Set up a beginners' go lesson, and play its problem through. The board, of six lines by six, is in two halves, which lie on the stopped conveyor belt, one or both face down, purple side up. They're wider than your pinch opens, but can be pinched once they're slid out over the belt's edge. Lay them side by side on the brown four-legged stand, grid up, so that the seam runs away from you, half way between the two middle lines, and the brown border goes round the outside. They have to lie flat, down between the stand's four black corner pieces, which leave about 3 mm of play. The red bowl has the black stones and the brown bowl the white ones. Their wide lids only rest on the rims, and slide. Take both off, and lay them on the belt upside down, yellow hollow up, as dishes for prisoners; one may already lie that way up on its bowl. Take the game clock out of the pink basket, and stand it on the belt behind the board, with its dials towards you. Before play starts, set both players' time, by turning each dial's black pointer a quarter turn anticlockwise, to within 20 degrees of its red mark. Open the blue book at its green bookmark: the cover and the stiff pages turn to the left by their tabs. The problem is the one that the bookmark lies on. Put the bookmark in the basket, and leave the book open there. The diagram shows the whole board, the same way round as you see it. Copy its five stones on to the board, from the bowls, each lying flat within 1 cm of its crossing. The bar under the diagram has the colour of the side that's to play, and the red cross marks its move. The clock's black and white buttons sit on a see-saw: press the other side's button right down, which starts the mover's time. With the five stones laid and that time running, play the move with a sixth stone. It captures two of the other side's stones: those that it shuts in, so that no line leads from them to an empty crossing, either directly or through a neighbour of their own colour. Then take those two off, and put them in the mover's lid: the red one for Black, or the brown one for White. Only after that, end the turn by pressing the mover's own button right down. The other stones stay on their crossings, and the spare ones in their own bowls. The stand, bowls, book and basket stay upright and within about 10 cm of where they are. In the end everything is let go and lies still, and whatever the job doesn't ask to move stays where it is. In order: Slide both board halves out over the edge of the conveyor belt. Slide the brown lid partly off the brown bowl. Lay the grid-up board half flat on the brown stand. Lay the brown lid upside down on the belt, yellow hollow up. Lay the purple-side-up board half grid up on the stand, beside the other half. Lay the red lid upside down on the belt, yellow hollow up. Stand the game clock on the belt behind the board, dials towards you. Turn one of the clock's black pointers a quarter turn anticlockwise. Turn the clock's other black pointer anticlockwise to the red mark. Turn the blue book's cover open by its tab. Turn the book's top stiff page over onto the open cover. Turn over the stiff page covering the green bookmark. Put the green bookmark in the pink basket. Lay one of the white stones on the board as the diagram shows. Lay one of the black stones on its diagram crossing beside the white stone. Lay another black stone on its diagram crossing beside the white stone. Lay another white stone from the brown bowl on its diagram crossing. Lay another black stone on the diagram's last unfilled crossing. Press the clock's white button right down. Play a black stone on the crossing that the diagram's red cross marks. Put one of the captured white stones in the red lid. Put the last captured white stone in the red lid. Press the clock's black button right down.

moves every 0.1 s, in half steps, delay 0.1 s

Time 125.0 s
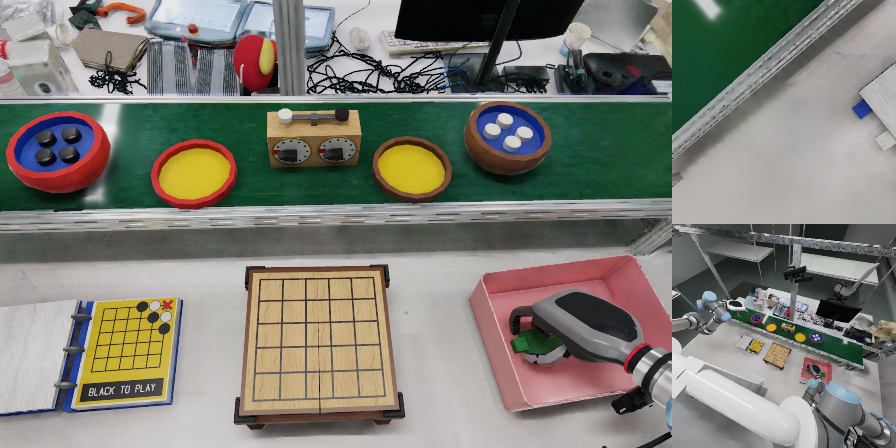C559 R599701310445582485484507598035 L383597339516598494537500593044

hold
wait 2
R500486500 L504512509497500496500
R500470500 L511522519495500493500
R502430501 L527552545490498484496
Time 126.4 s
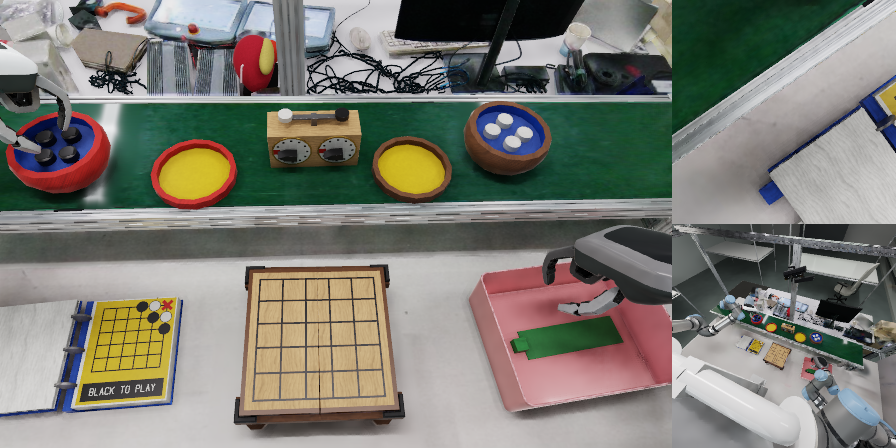C559 R598656320443581486486508599035 L397627366548585477534506594044

R494384602499506506505 L505512507
R494396611499506506507 L504500500
R492402619499506506507 L504500500
R491422630501506507508
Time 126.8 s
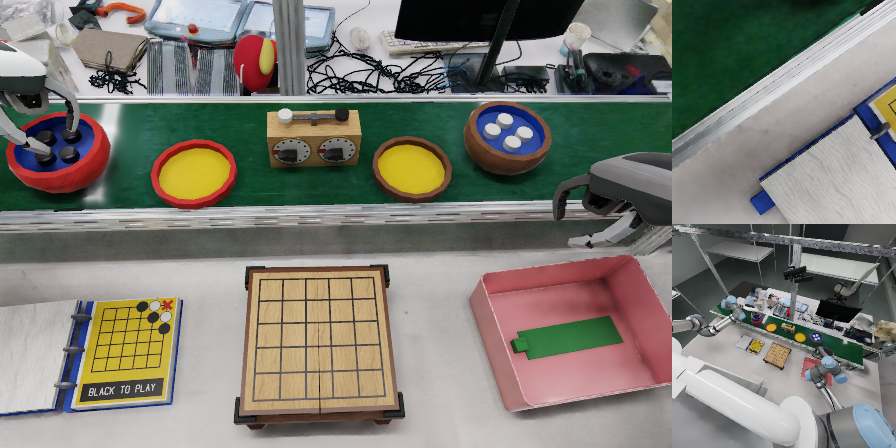C559 R596636339439579487489507599037 L398629367549584476534507594044

R490434636501506507507
R490462645499506506507
R489482651499506506506
R490508640498506508506
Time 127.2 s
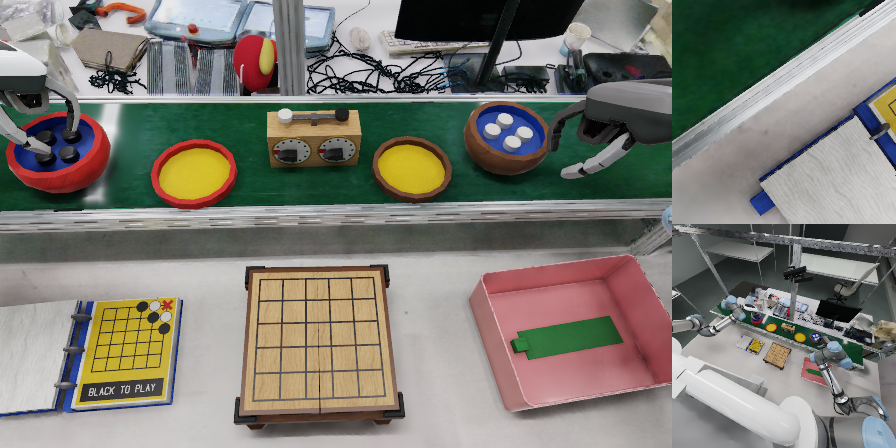C559 R595626364436576489492507599040 L398629367549584476534507594044

R490518627501506507505
R495518587500506504505
R496510561501504503505
R500500527501502503505
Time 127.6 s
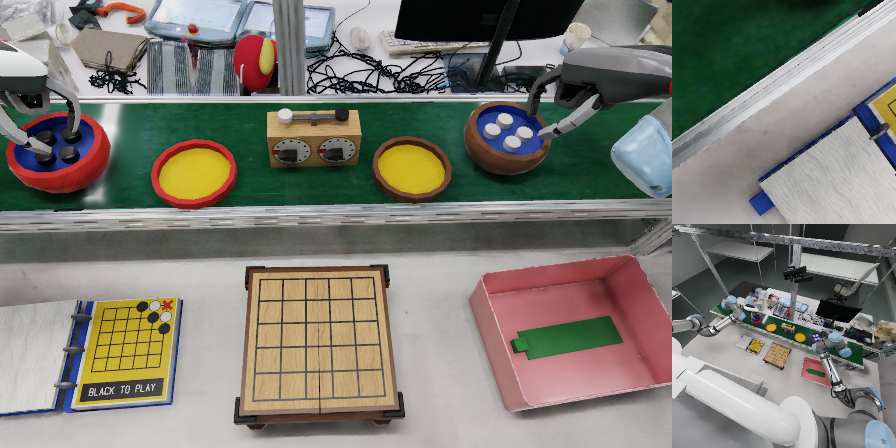C559 R593630384433574491495508600041 L399629367549584476534507594044

R500498513501500503505
R501496503500500500505
R503498504500500500505
R504498502500500500505
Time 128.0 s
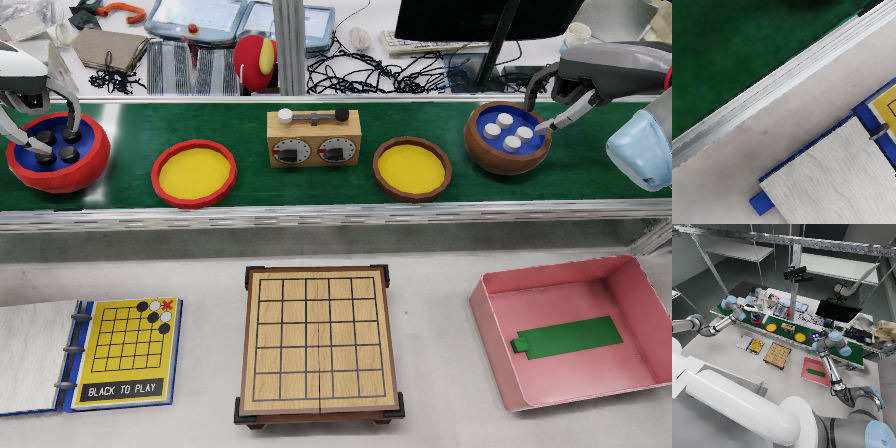C559 R593630386432573491495507600041 L399629367549584476534507594044

R501496503500500500505
R502498501500502500505
R502498501500502500505
R499500502500500500505
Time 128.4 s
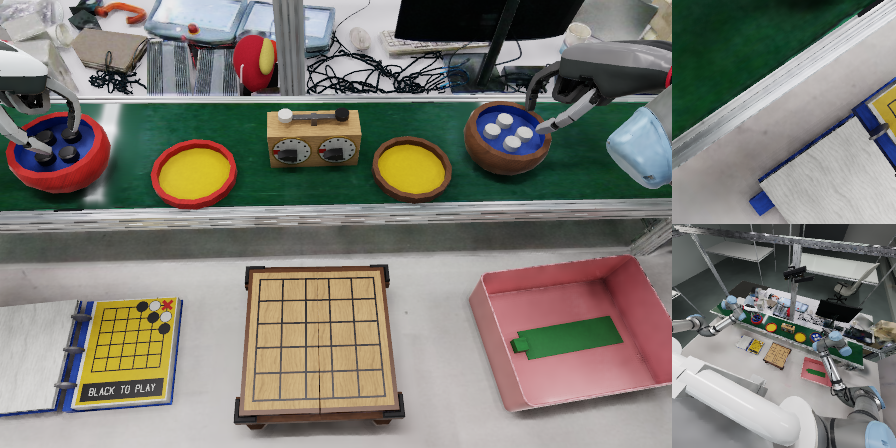C559 R593629387432573492496507600041 L399629367549584476534507594044

R498502499500498500505
R500502500500500500505
R500498500500500500505
R500500500500500500505
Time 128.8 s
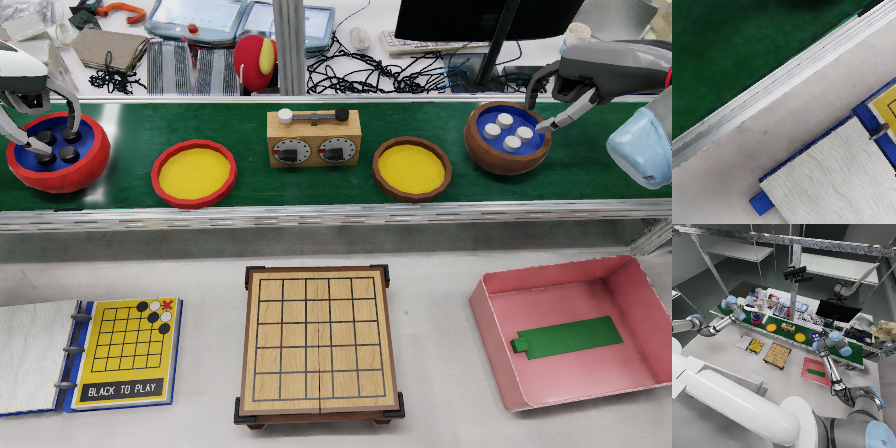C559 R593629387432573492496507600041 L399629367549584476534507594044

R498500499500500500505
R499498502500500500505
R500500500500500500505
R498500499500500500505
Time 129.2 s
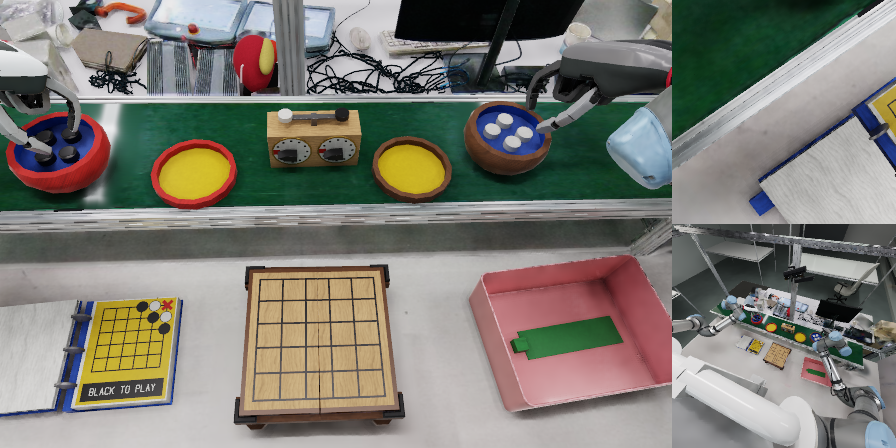C559 R593629387432573492496507600041 L399629367549584476534507594044

R500500500500500500505
R503502499500500500505
R501502498500500500505
R502500501500500500505
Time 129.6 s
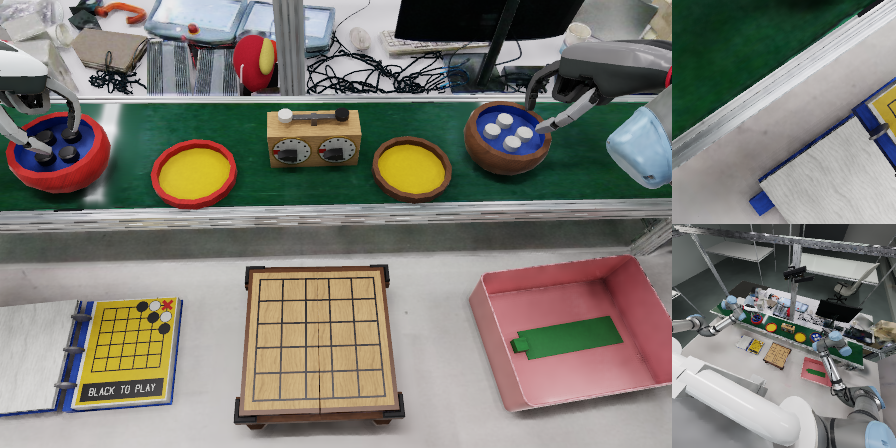C559 R593629387432573492495507600041 L399629367549584476534507594044

R500500500500500500505
R498500499500500500505
R499498502500500500505
R500500500500500500505
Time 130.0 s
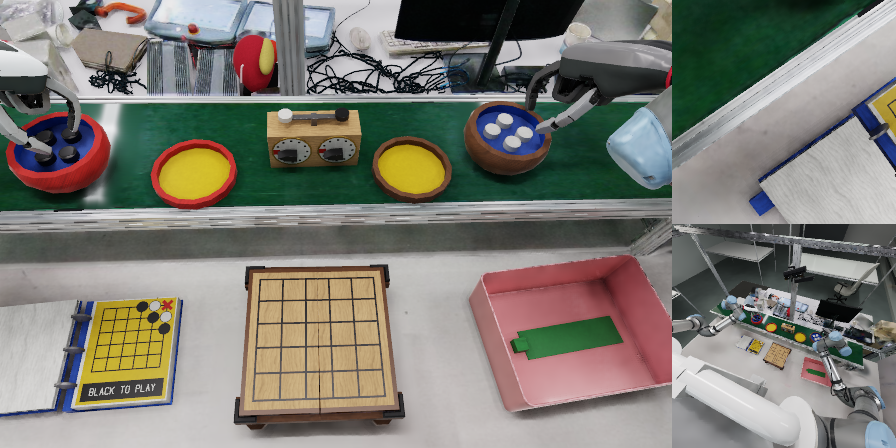C559 R593629387432573492496507600041 L399629367549584476534507594044

R498502499500500500505
R500500500500500500505
R500500500500500500505
R501502498500500500505
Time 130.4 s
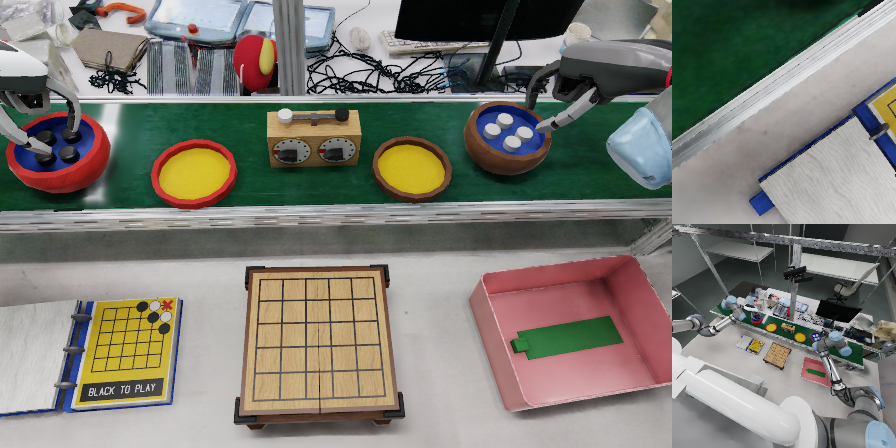C559 R593629387432573492496507600041 L399629367549584476534507594044

R500500500500500500505
R500500500500500500505
R498502499500500500505
R500500500500500500505
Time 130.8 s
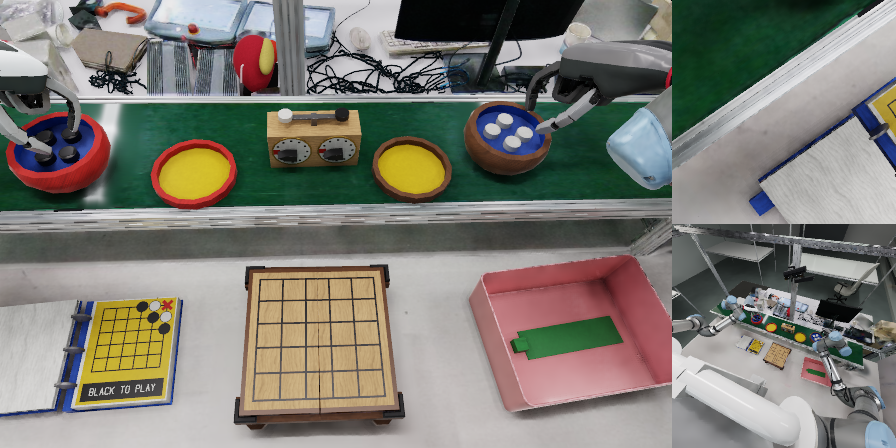C559 R593630387432573492496507600041 L399629367549584476534507594044

R500498500500500500505
R500500500500500500505
R502498501500500500505
R501498503500500500505
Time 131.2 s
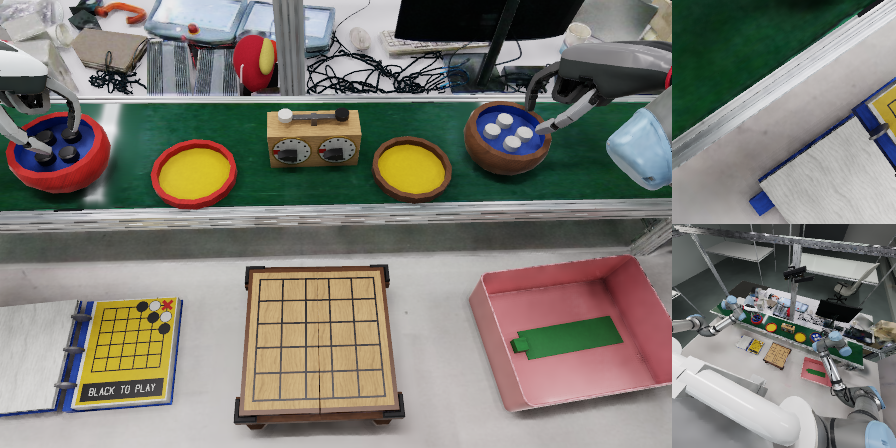C559 R593630387432573492496507600041 L399629367549584476534507594044

R500500500500500500505
R499498502500500500505
R500498500500500500505
R501500498500500500505
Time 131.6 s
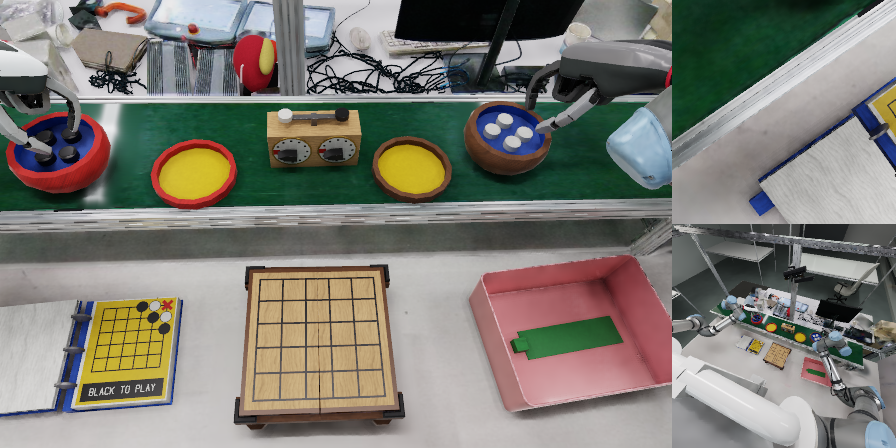C559 R593629387432573492496507600041 L399629367549584476534507594044

hold
hold
hold
R500514500 L498512499
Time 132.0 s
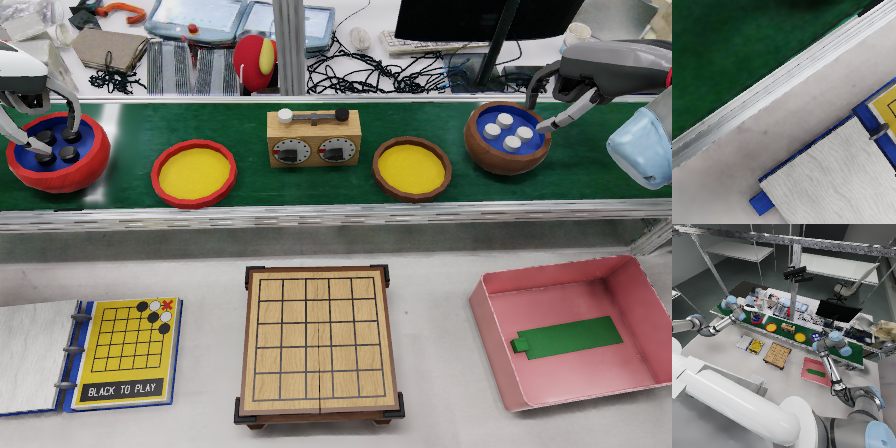C559 R593629387432573492496507600041 L399629367549584476534507594044

R500526500 L498524499
R498538499 L497536501
R499542497 L496540500
R499538497 L496538500
R500532500 L496532500
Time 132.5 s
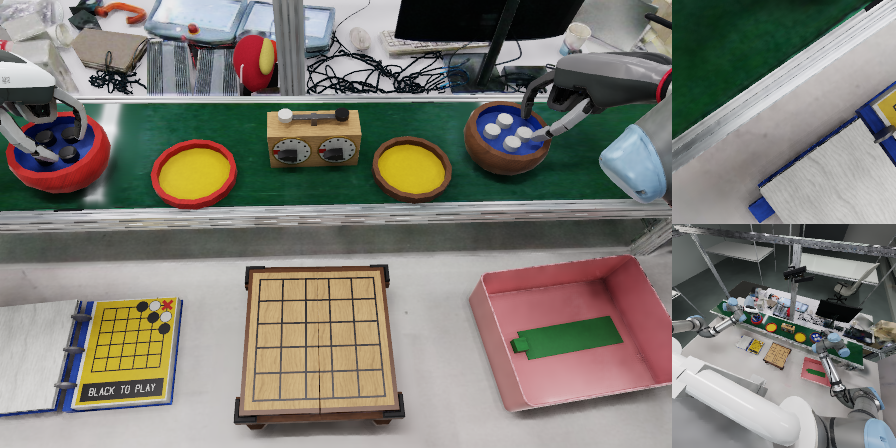C559 R593635387432573492496507600041 L399634367549584476535507594044

R498524499 L496526500
R498522499 L496522500
R496514498500500500490 L498516499500500500493
R496510500500500500490 L499510497500500500493
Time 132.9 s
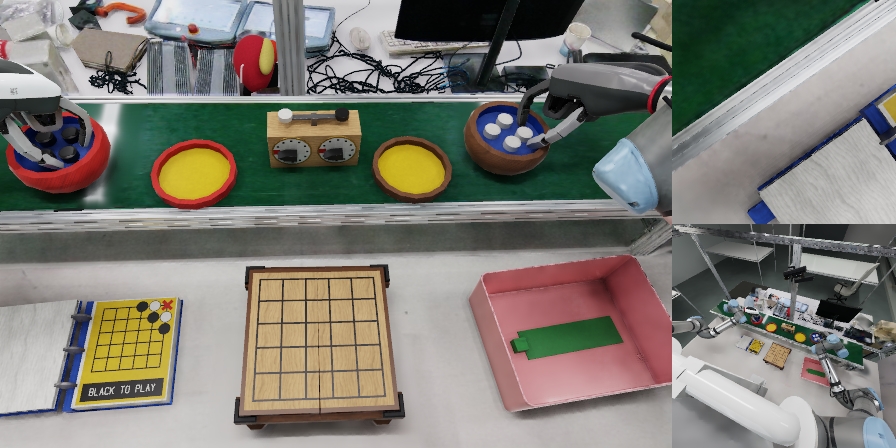C559 R593639387432573492496507600041 L399638367549584476535507594043

R496506500500500500462 L499506497500500500464
R498504499500500500466 L498504499500500500467
R498502499500500500481 L497502501500498500484
R498502499500500500481 L497502501500498500484
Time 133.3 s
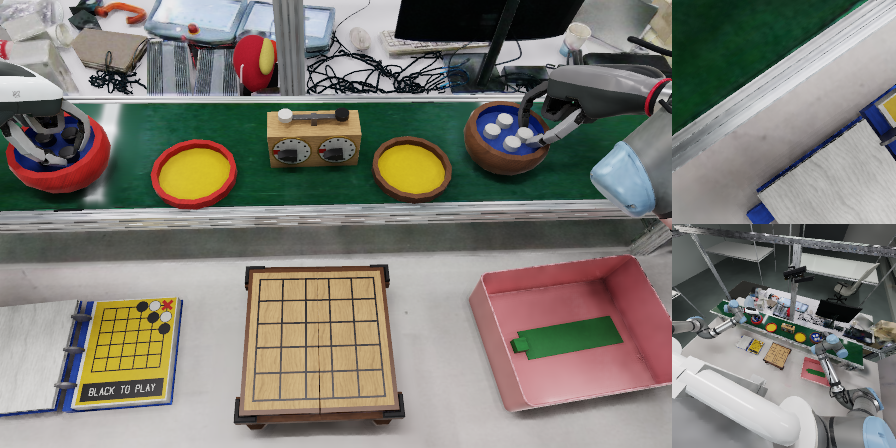C559 R593640387432573492496507600027 L399639367549584476535507594024

R498502499500500500481 L496502498500500500484
hold
hold
hold
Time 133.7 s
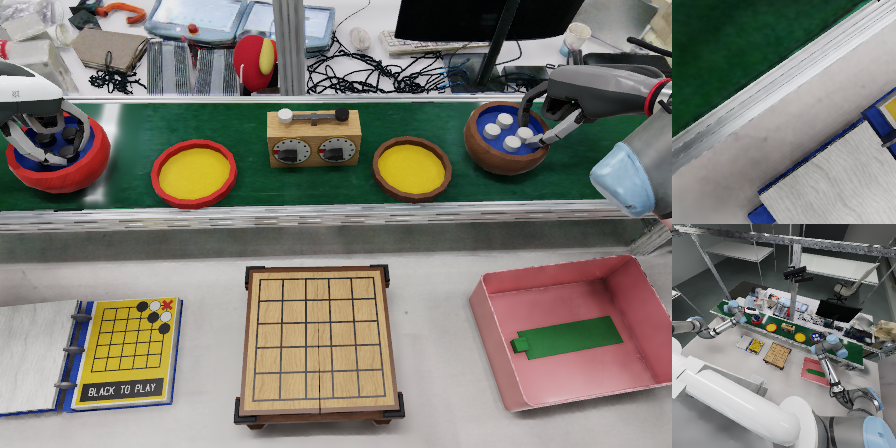C559 R593640387432573492496507600027 L399639367549584476535506594024

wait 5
R498484499 L498486499
R498466499 L498470499
R498448499 L516452495
R501444503 L534444490
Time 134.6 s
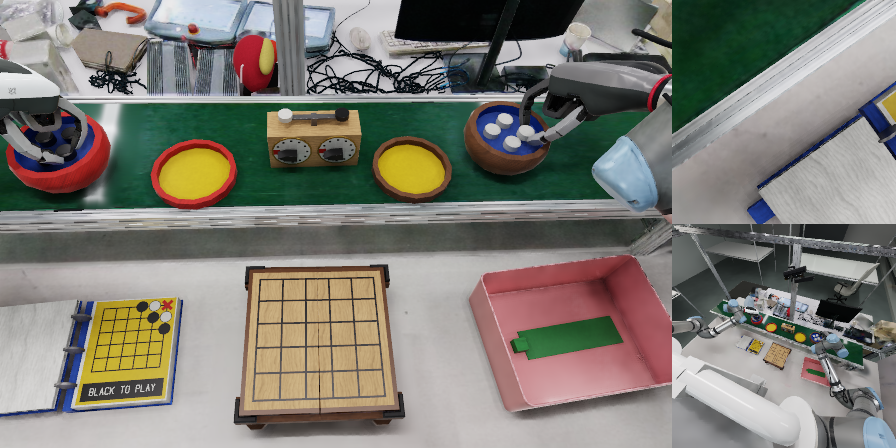C559 R593637386432573492496507600027 L399637367549584476535507594024

R499464502 L577462476
R501482503 L609484465
R499496502 L641502454
R499496502 L648506451
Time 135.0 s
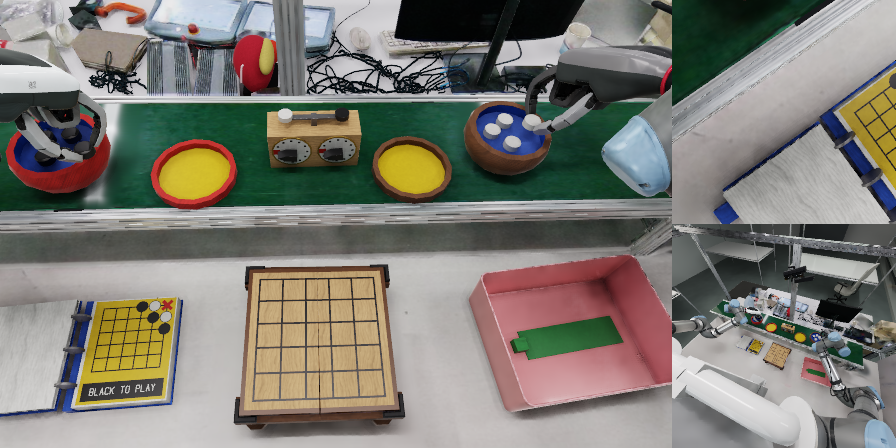C559 R593631386432573492496507600027 L413631362549584476535507594024

R499496502 L652512451
R499496502 L652518451
R502496501 L649526452
L650530450
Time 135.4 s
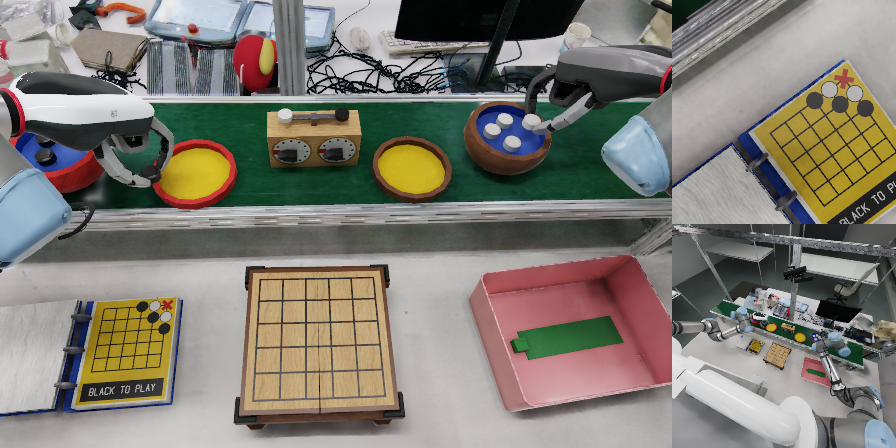C559 R592631387432573492496507600027 L440634353549584476535507594024

L648538451
L648544451
L642554453
L642558453
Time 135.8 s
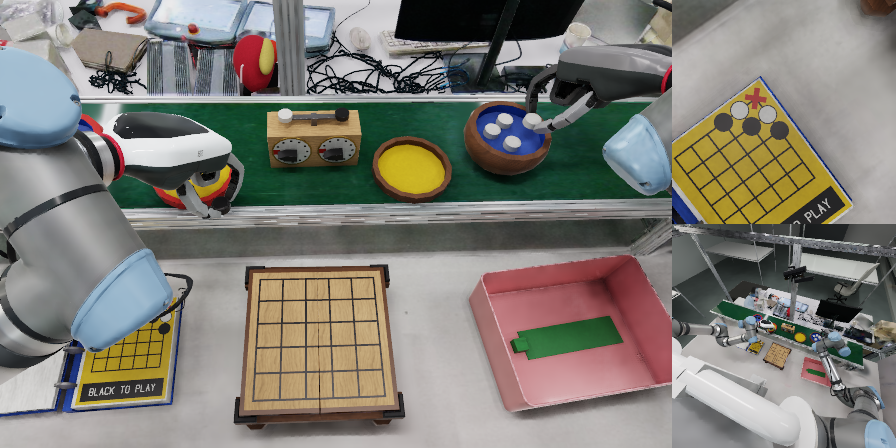C559 R593631387432573492496507600027 L467642344549584476535507594024

L639562455
L637566454
L628564459
L618560461
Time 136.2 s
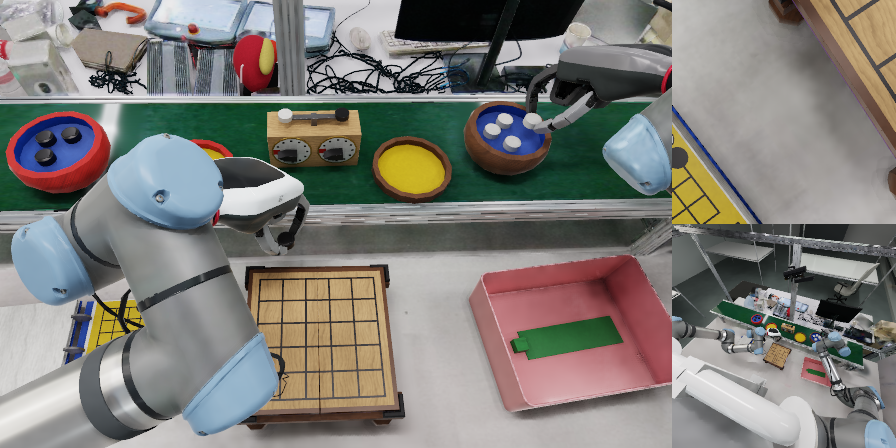C559 R593631387432573492496507600027 L492654335549584476535507594024

L582560474
L550566485
L518556496
L505546498
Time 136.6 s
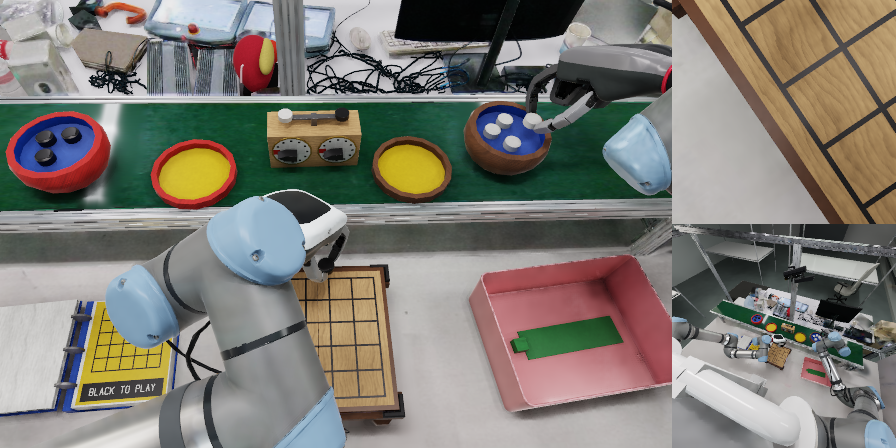C559 R593631387432573492496507600027 L506665331549584476535507593024

L497530501
L497526501
L497514501500498500523
L500508500500498500523
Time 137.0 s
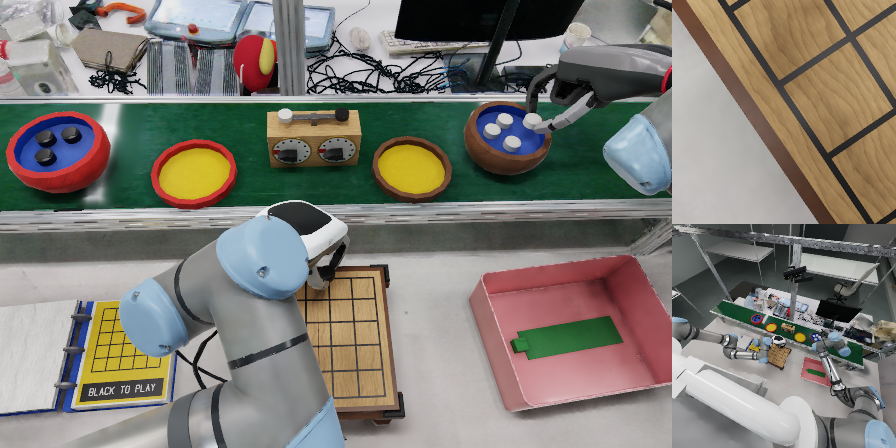C559 R593631387432573492496507600027 L506671330549584476535507594024

L499502502500498500516
L499502502499500502506
L499500502500500500505
L500498500500500500505
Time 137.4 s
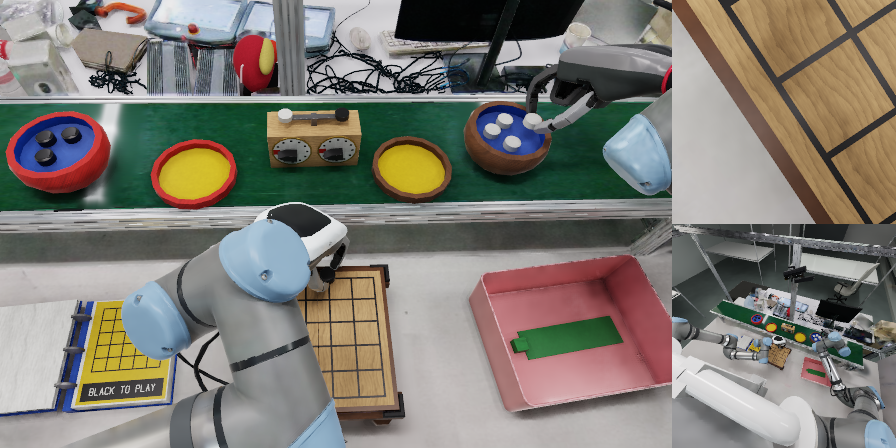C559 R593631387432573492496507600027 L506672330549584476534507594030

L499496502500500500505
hold
hold
hold
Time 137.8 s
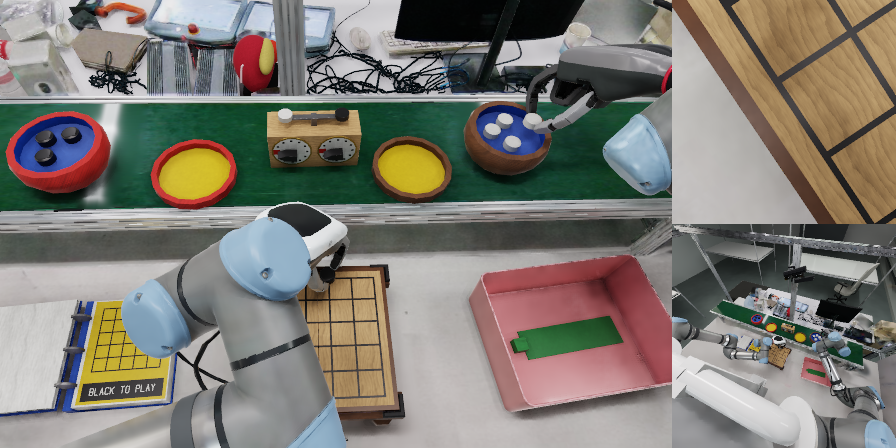C559 R593631387432573492496507600027 L506671330549584476534507594030

hold
R487500491 L501484503
R473502482 L501468503
R437504455 L487438507
R411506437 L474420512
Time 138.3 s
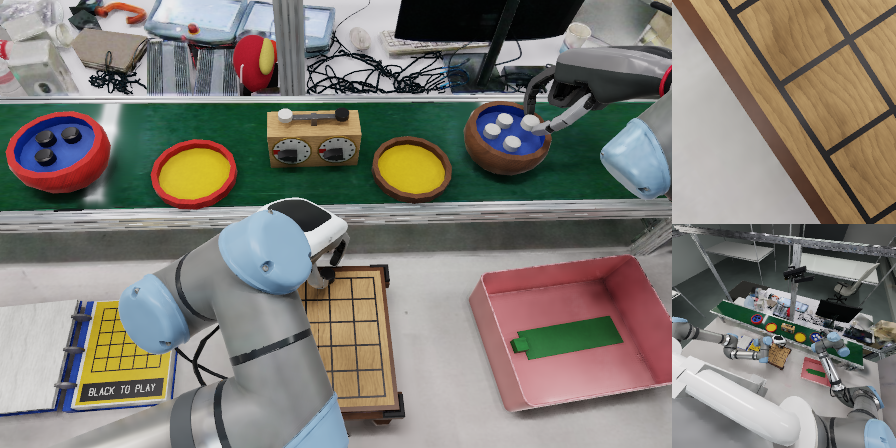C559 R590631384432573492496507600027 L506668331549584476534507594030

R383508417 L433418527501504498500
R376514413 L401430538501508498500
R369524408 L371438547500510500500
R371530409 L367438547500508500500
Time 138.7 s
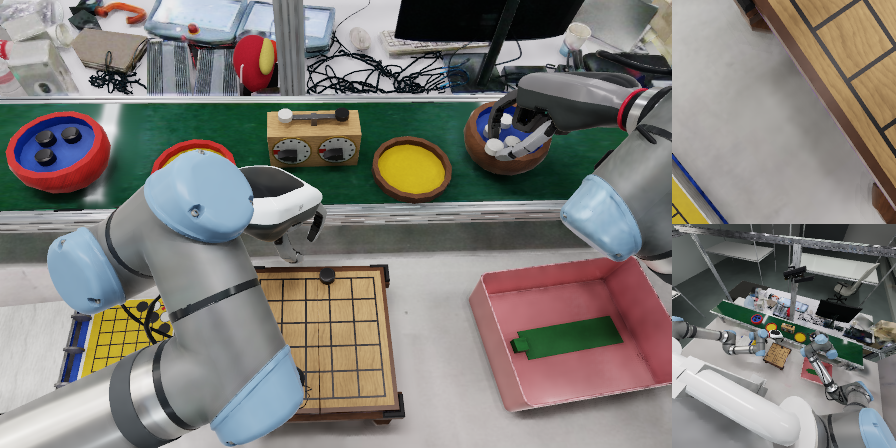C559 R571633370432573492496507600027 L493654336549584475537507593030

R374540408 L363438550500508500505
R376546409 L361442549500508500505
R377556411 L360448553499510502507
R378562412 L359452550500508500507
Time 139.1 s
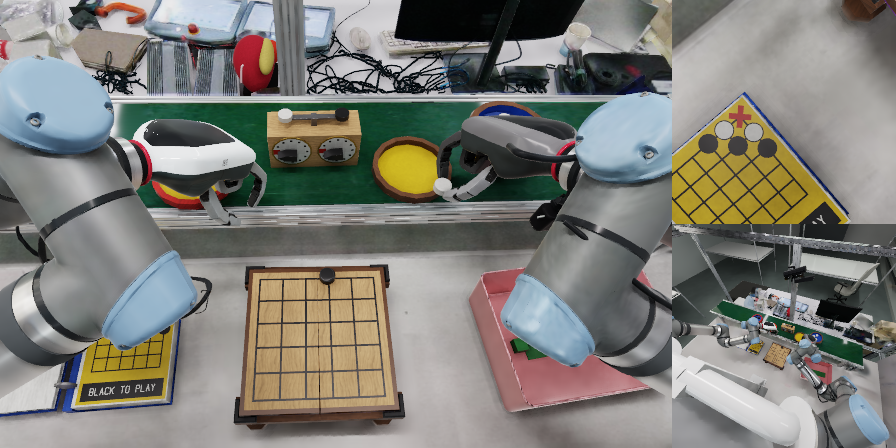C559 R549640354432573492496507600027 L468643345547584472542507591031

R382570414 L356456551500508500508
R386576416 L356460551500508500507
R395576423 L354466555500510500508
R403572429 L352472554500510500507
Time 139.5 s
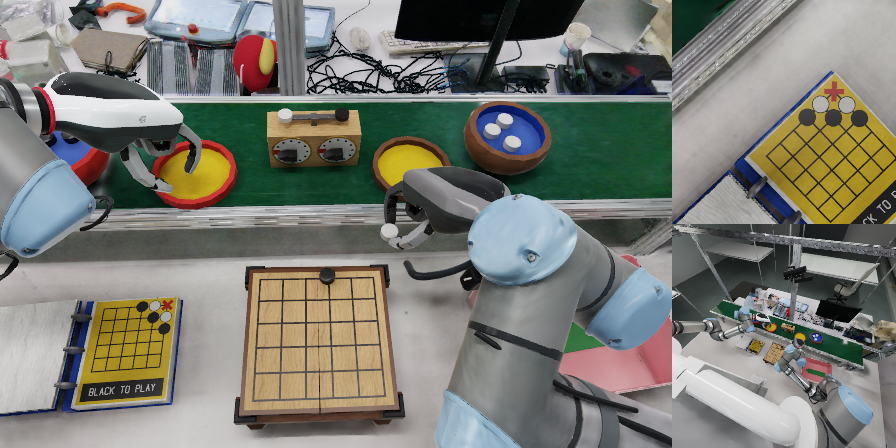C559 R528653339432573492496507600027 L443635355545584469547507588035

R435570452 L351478553500510500507
R459572470 L351480553499508502506
R485560490 L350488555500508500505
R494548495 L350490555500508500505
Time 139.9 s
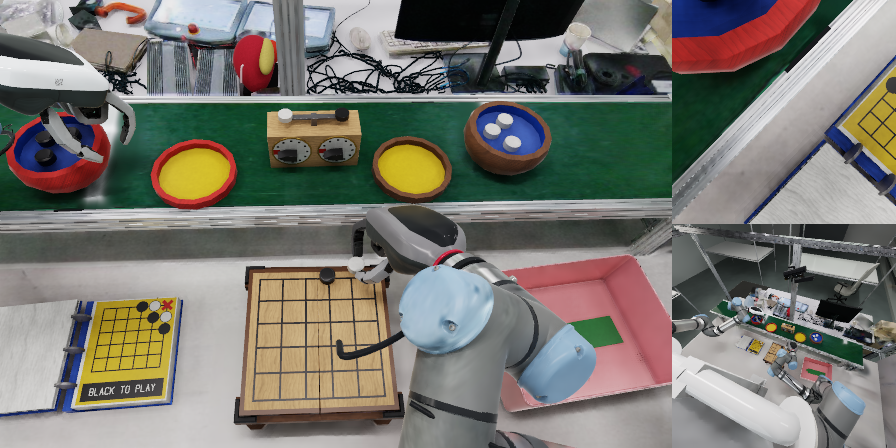C559 R517665331432573492496507600027 L416630365543584467552507585038

R499530497 L359496550498508499505
R499526497 L368496546497508501505
R497516496 L406500531500506500505
R497510496 L436498520500504500505
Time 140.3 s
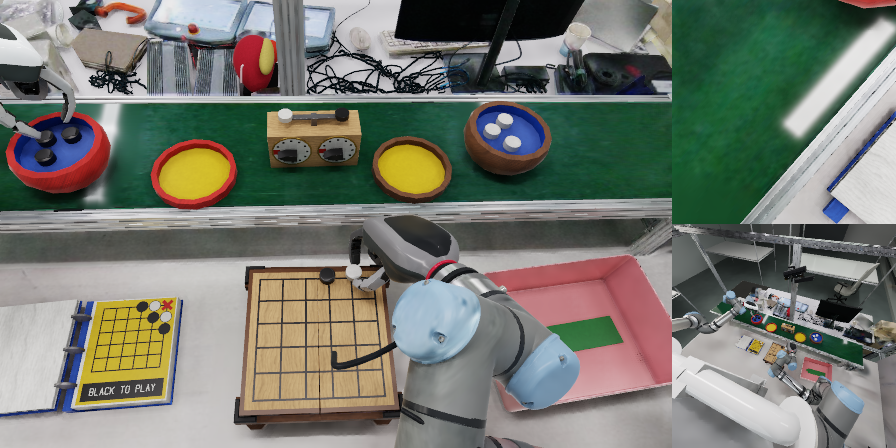C559 R517671331432573492496507600027 L391629374542584464556507582038

R497504496500500500520 L474500507500502500505
R499504497500500500520 L485502504498500499505
R499504497498500499516 L502500501500500500505
R499502497498500499506 L500500500500500500505
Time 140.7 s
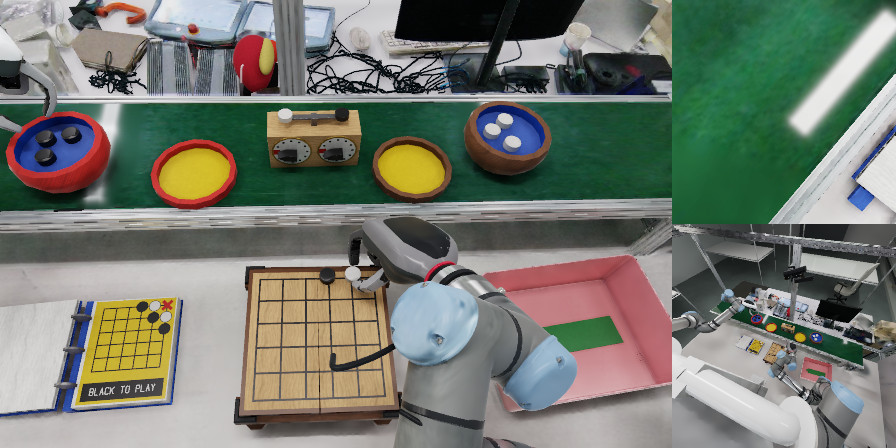C559 R517671331432573492496507600030 L385629376541584464558507582038

R499502497500500500505
R499498502502500501505
R498498499500500500505
R498500499498500499505
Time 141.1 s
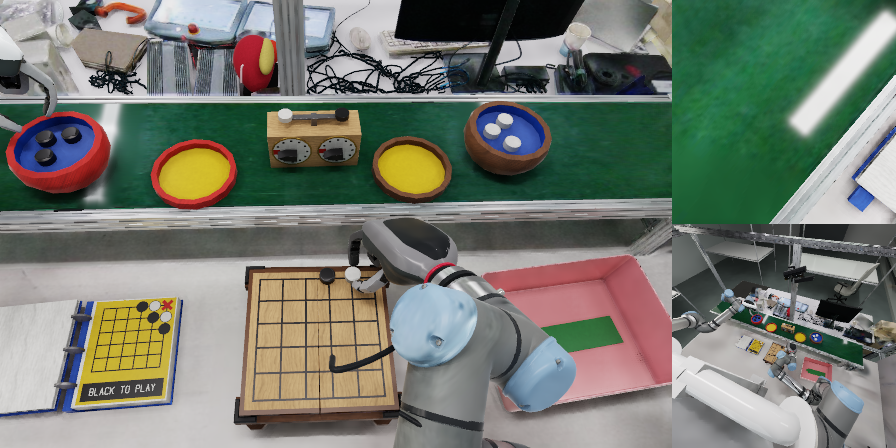C559 R517672330432573492496507600030 L385629376541584464558507582038

R500498500500500500505
R501500503502500501505
R501498503500500500505
hold
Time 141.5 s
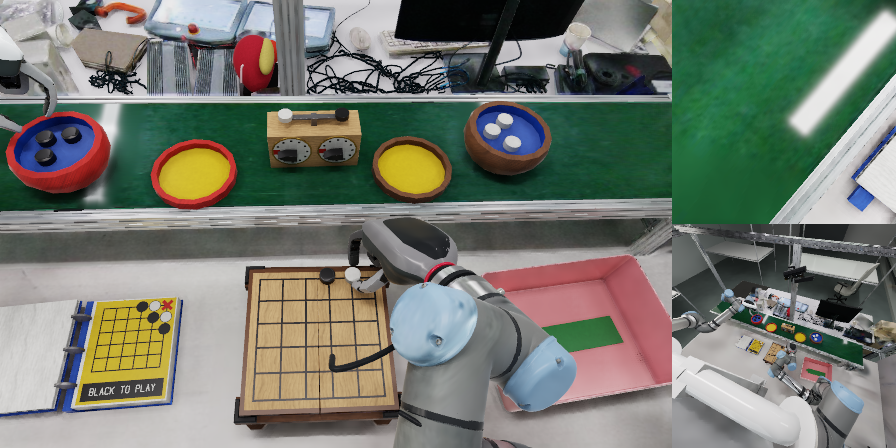C559 R517671330432573492496507600030 L385629376541584464558507581038

hold
hold
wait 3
R502484501 L502512501
R500468500 L502524501
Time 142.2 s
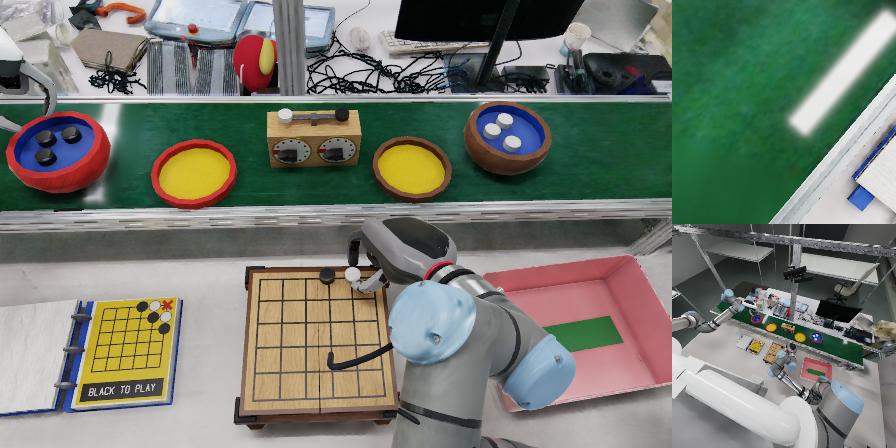C559 R517671330432573492496507600031 L385629376541584464558507582038

R512434508499504497500 L504536502
R523414516498506495500 L504540500
R557404542496516487500 L503536499
R580410560494524481500 L503530499
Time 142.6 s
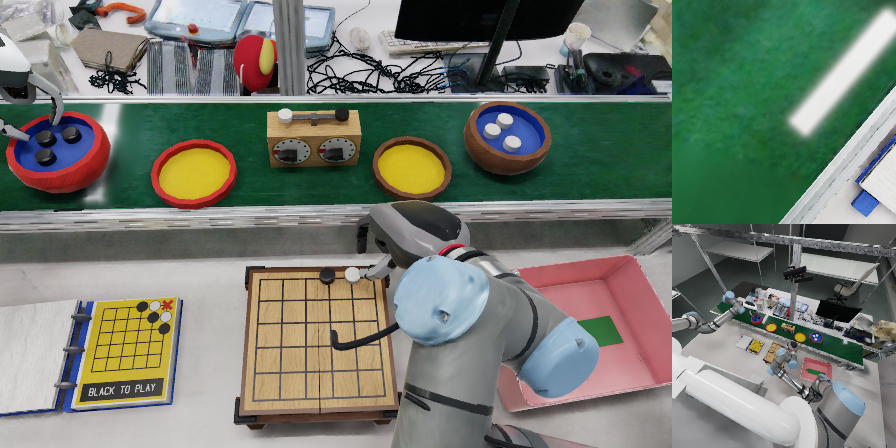C559 R521660333434575493499508600031 L385635376541584464557507582038

R600412577492532476505 L502524501
R604414579490532475505 L502522501
R609422581488534474508 L503516499500500500493
R612428585489534472508 L504510497500500500493
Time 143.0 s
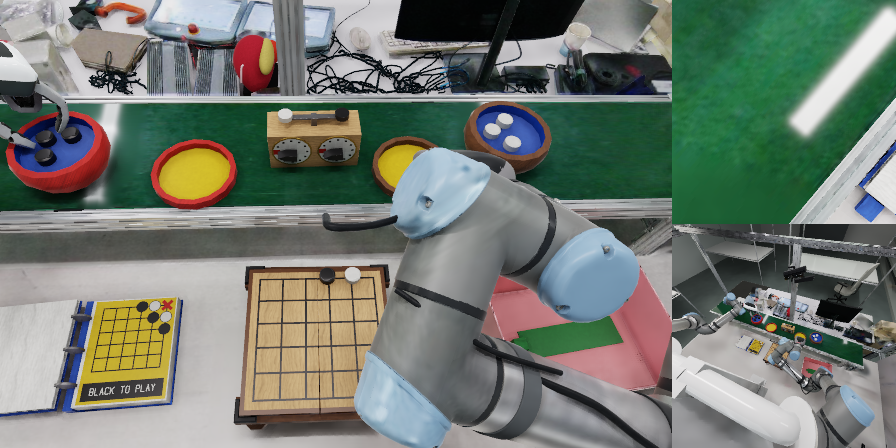C559 R538644346446584500520512597031 L385639376541584464557507582038

R617440588489536472509 L504504500
R619446589490536470508 L504504500
R623460590488536470508 L503504499
R623468590488536470507 L504504497
